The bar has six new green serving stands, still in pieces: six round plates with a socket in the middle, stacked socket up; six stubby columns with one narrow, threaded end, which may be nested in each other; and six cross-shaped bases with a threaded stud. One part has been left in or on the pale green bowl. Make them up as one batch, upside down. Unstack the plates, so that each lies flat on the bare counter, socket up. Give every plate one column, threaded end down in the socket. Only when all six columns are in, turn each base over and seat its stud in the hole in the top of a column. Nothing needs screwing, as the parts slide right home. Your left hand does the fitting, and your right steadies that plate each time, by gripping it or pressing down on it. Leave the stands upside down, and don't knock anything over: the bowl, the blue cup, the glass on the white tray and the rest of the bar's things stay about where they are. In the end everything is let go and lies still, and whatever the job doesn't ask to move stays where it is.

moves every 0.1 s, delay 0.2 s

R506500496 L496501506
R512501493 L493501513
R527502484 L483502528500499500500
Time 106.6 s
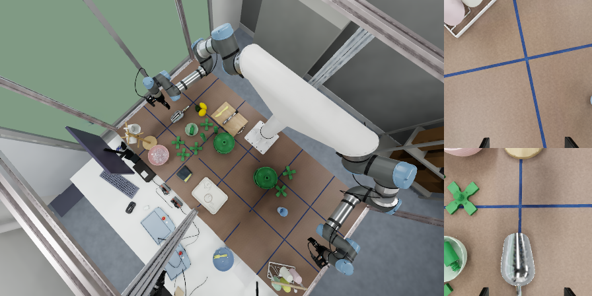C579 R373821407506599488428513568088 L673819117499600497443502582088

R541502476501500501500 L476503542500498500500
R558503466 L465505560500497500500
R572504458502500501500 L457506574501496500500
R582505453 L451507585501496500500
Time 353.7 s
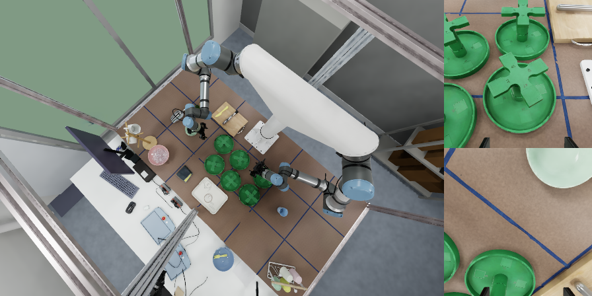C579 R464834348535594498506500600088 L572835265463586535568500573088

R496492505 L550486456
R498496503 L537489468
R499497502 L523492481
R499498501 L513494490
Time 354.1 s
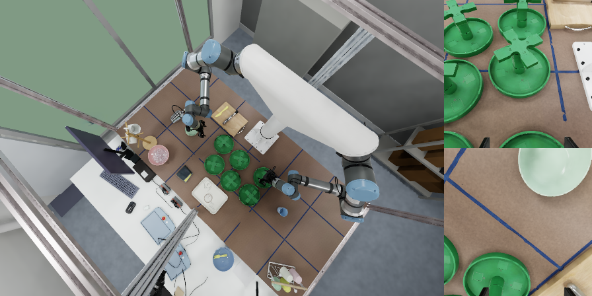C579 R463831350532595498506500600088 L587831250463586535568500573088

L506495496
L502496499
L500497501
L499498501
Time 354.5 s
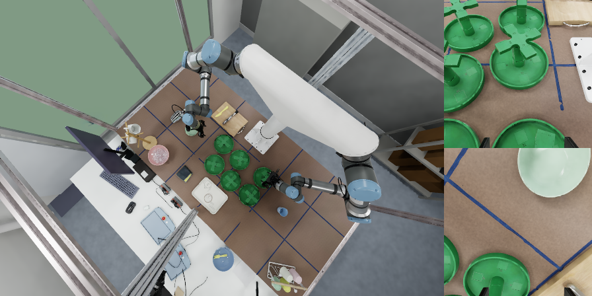C579 R463830350532595498506500600088 L590830248463586535568500573088

L499499502
hold
hold
hold
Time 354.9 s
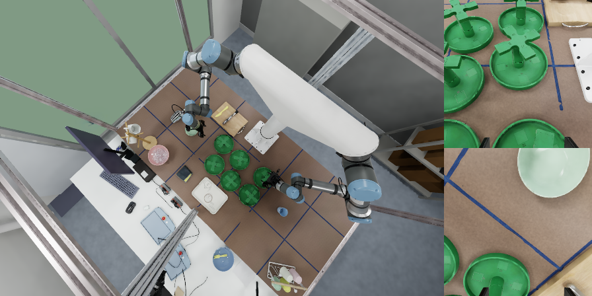C579 R462830350532595498506500600088 L590830248462586535569500573088

hold
hold
hold
hold
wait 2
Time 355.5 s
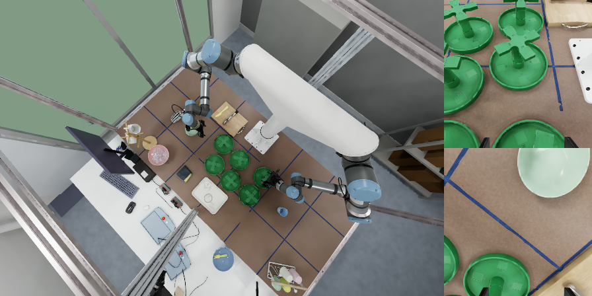C579 R462830350532595498506500600088 L590830248463586535569500573088

hold
hold
hold
hold
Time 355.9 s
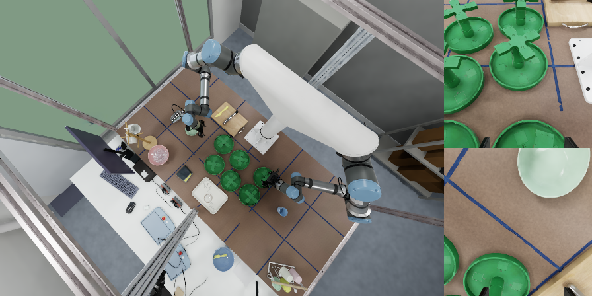C579 R462830350532595498506500600088 L590830248463586535569500573088

hold
hold
hold
hold
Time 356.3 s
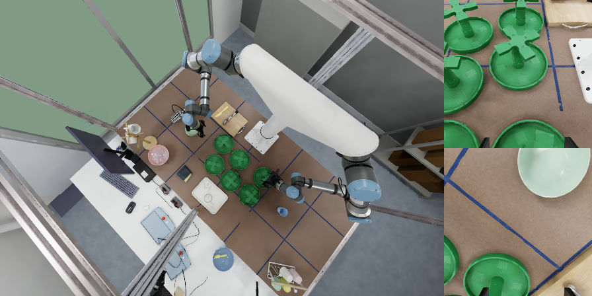C579 R462830350532595498506500600088 L590830248463586535569500573088

hold
hold
hold
hold
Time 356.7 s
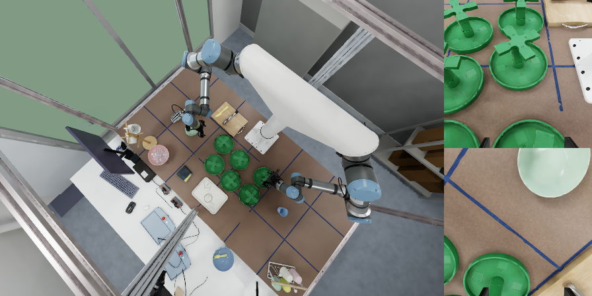C579 R463830350532595498506500600088 L590830248463586535569500573088

done
